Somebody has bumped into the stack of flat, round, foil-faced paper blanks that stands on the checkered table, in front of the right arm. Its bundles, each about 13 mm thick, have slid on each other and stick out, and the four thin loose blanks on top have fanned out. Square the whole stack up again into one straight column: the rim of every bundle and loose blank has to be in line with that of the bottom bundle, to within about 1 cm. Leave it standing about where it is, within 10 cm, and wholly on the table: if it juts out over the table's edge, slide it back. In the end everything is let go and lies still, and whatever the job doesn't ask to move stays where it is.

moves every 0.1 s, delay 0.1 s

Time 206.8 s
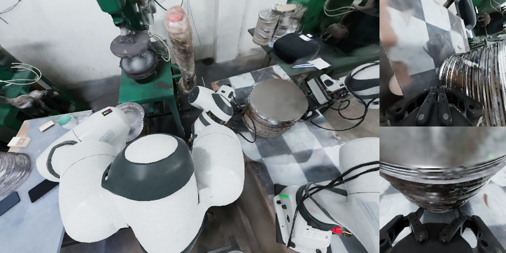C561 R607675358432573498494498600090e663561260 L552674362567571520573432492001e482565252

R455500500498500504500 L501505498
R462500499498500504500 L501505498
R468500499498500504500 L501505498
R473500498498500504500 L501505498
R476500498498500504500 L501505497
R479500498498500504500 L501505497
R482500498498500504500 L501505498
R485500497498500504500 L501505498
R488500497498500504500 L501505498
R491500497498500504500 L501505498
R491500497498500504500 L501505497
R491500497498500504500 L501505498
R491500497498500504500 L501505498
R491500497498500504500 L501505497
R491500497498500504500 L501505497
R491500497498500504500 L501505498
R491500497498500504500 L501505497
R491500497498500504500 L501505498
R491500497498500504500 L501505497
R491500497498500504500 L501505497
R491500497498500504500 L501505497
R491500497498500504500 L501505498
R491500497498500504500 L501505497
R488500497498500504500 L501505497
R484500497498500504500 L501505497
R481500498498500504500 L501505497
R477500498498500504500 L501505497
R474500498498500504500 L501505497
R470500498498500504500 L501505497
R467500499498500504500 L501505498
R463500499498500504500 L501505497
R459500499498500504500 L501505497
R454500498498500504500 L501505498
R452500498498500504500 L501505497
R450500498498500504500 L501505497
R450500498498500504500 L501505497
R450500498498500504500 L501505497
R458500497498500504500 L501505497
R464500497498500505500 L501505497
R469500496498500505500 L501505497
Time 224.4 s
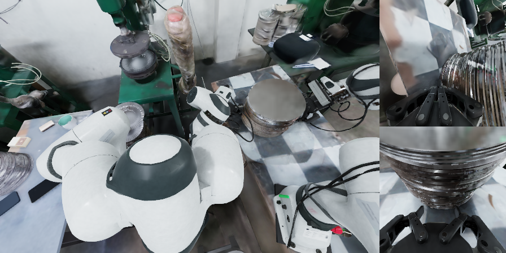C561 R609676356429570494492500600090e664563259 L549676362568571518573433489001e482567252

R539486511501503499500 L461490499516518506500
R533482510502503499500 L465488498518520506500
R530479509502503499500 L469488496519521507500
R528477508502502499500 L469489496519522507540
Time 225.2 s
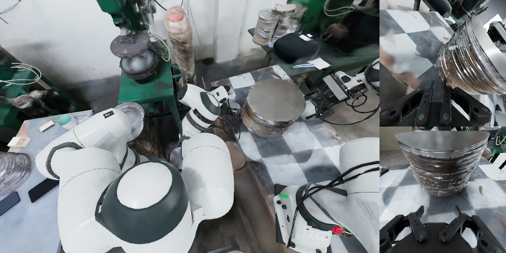C561 R621671358428569494492501600090e664562259 L543670358570570513562449440039e478572243

R527480504502503498500e495488492 L467490498519522507540
R525481504502503498500 L467490497519521507539
R525482503502503497500 L466490497520521506527
R524482501501502497500 L466491496520521506515
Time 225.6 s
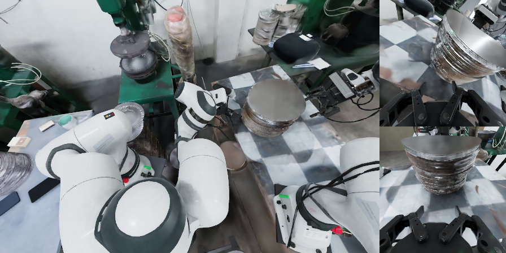C561 R625668359427569495492500600090e663562258 L541668356571570510548464420087e476577239

R524482501501502497500 L465491496520521506500
R522483501501502497500 L466490497519520505500
R521485501501503497500 L467490498518518504500
R520487500501503497500 L469491500515514503500
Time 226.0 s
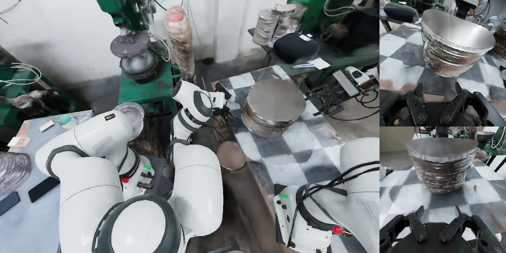C561 R627666359427569494492500600090e663562258 L538666353571570507530480407090e473581235

R519487500501503497500 L470492500514513503500
R518487500501502497500 L471491500514513502500e491501492
R518487500501502496500 L472491501513511502500e493497494
R517488500501502496500 L472492502510509501500
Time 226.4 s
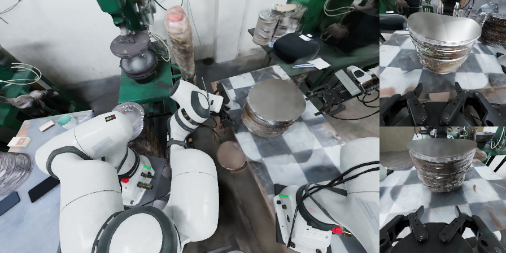C561 R628666359427568494492500600090e663561258 L537664351570571507516493402090e472584233

R517488500501503496500 L473493502508507501500
R516489500501503497500 L473495502505504501500
R516489500501503497500 L474496503504502501500e496492498
R516489500501503497500 L475496504
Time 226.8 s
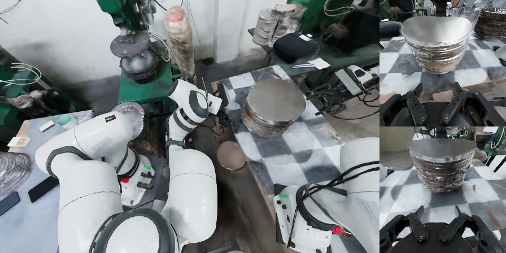C561 R628665359427569494492500600090e663561258 L536663351571570506510498401090e471584232

R516489500501502497500 L475496504
R514490499501502497500 L475497504
R509493499 L475497504
R504497499 L477498503
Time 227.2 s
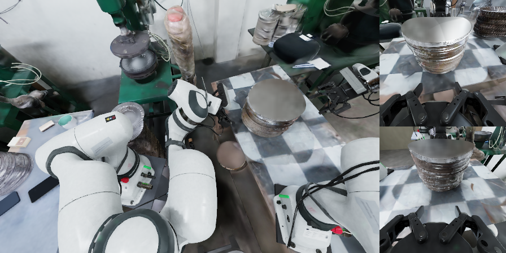C561 R632663359429570497494499600090e662560256 L534663351571570507510501400090e471584232

L482498500
R496502500 L489499499
R496503500 L496500498
R496503500 L500501498
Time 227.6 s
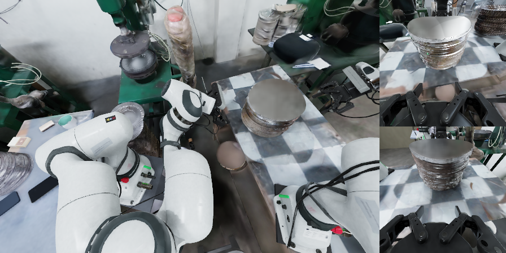C561 R633662359430571497494499600090e662558256 L529662352570571508510502401090e470583231

R497502500 L502502498
R498502501 L502501498
R499502501 L502501500
R500502502 L502500501
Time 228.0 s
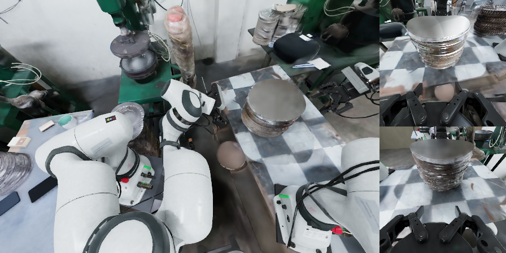C561 R632662359429571496494499600090e662558256 L530662351570571507510500400090e470582231

R500502502 L502501502
R500502502 L501501503
R500502502 L501501504
R500502502 L501501504
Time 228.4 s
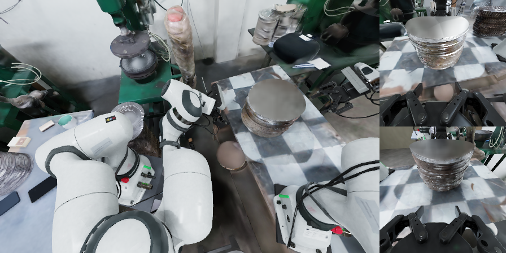C561 R632662359429571496494499600090e662558256 L530662351571571507510500400090e470581231

R501502502 L501501504
R501502502 L501501503
R501501502 L502501502
L502501501
L502501501
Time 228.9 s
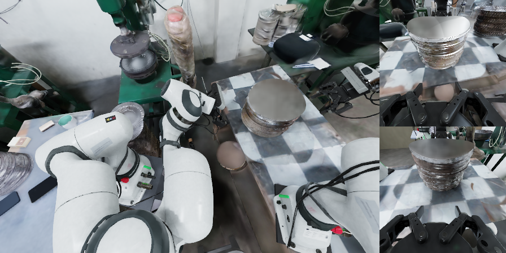C561 R632663359429571496494499600090e662558256 L530662351570571507510500401090e470581231

hold
hold
hold
hold
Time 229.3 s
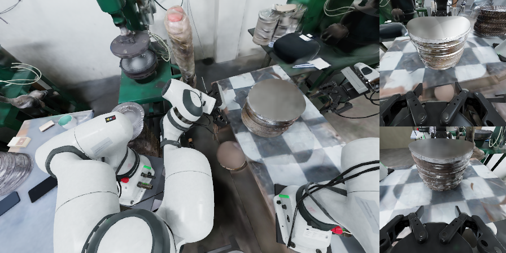C561 R632663359430571496494499600090e662558256 L530662352570571507510500401090e470581232

hold
hold
hold
hold
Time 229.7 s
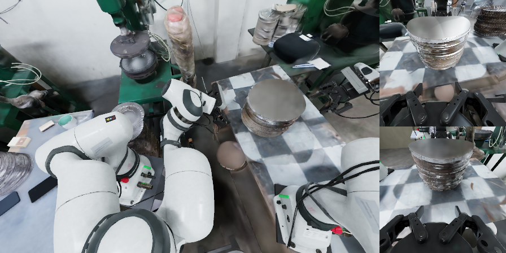C561 R632663359430571496494499600090e662558256 L530662352570571507510500401090e470581232

hold
hold
hold
hold
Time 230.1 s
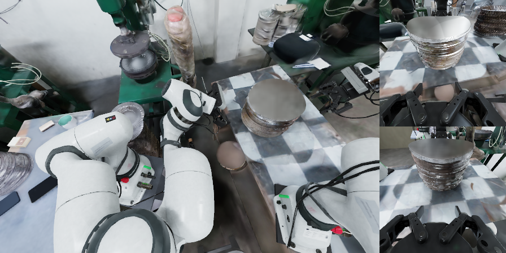C561 R632663359429571496494499600090e662558256 L530662351570571507510500401090e470582232

hold
hold
hold
hold
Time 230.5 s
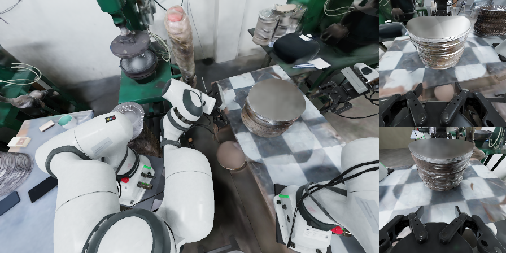C561 R632663359429571496494499600090e662559256 L530662351570571507510500401090e470582232

done
